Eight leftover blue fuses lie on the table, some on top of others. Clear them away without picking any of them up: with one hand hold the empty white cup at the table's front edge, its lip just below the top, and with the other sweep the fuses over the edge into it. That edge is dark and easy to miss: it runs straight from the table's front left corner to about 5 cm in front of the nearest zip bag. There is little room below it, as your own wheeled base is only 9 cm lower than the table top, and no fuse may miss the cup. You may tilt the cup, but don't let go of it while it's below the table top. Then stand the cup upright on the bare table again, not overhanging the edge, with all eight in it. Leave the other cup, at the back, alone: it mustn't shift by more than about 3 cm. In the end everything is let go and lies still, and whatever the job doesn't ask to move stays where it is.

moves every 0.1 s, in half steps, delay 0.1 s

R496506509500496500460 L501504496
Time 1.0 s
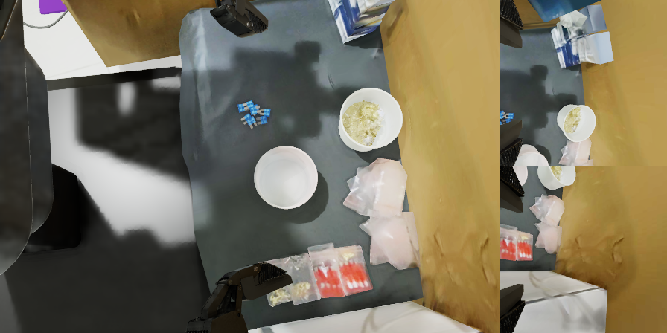C580 R523675234577559524527504404082e398603201 L512673341558581497499498400083e400623345

R494514519498492498460 L499508494500498502500
R487532546496480497460e528506440 L497520485499496504500
R481546570497472495473e542514427 L498528477501494504500e507504497
R473560589495464495489 L498536467501492506500e509506496
R469570600493460495500 L499540461499492508500
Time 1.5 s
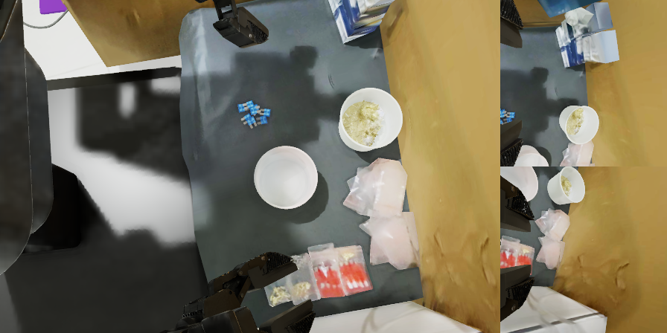C580 R521682244574558534542500409040e403605192 L511677339556583501503499400083e401623343

R468572606495458495500 L500540459499492508500
R468570604495458495500 L500540459499492506500
R468570604493460493500 L499540461499492506500e512508492
R470570604493460493500 L497542461499492508500e515508497
R469568600495460495500e565550510 L499540463499494508500
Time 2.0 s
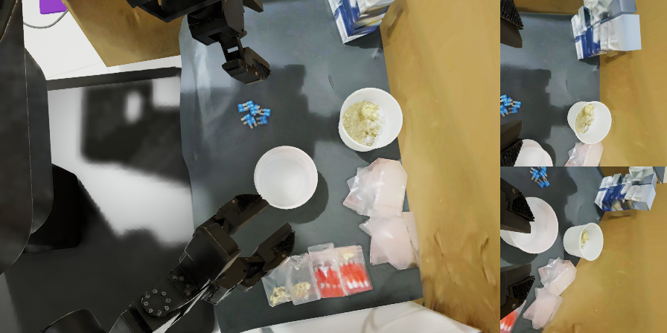C580 R513699270561556555571492430038e416615190 L511687330551586505511500401083e404626338

R474564593495462495500 L499536463499494506500
R480550572495470495500 L499528471499494504500
R485538556497478495500 L500522478499496504500e512506510
R492520531498488498500 L502512488e511506529
R498510512 L501506496
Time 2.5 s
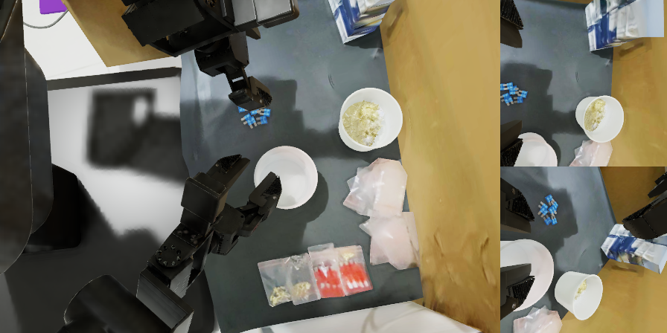C580 R507711288548557567586486451038e428625193 L511694324547588507516500401083e406627336

R500502502
hold
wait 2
R503504505
R505510507
R512526514
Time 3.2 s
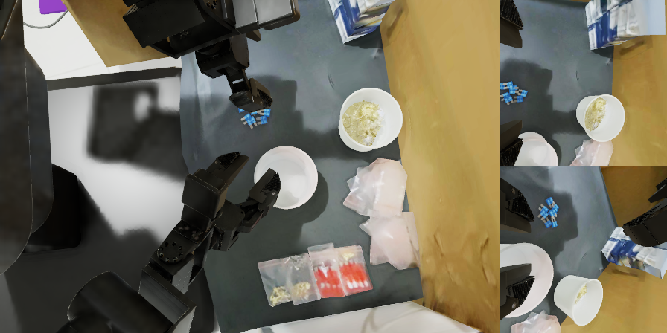C580 R507713289547557568587486452038e429626195 L511695323547588507515500401083e407627339

R515538519
R518542522
R518544522
R513532515e539516511
R509522508e533510500
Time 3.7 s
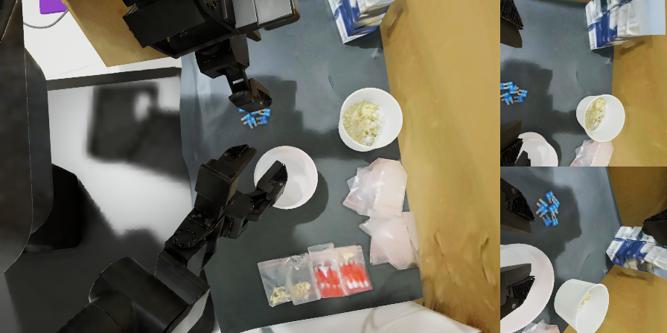C580 R510721294547557568586486452038e434630201 L511695323547588507515500401083e407627339

R504510503500498500462
R500504502500498500462
R500500500500500500471
R500500498500500500490
R500502498500500500490
